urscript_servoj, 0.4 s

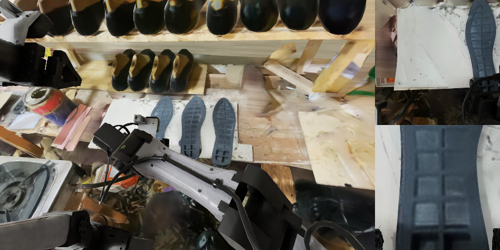R joints 70 156 143 -53 30 56, 282 227 29, 58 15 -80, 15 -99 -8, 75. L joints 13 75 97 -83 6 9, 268 357 316, 49 1 -87, 3 -100 1, 93. Camera 42 1 556, 53 21 -82, 21 -97 -11
servoj([1.2234, 2.7267, 2.4881, -0.9174, 0.5203, 0.9787]) # right
rq_move(50) # right
servoj([0.2323, 1.3093, 1.6969, -1.4569, 0.1088, 0.1624]) # left
rq_move(2) # left

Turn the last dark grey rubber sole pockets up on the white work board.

servoj([1.1544, 2.2626, 2.0259, -0.9394, 0.4976, 0.9367]) # right
rq_move(47) # right
rq_move(0) # left
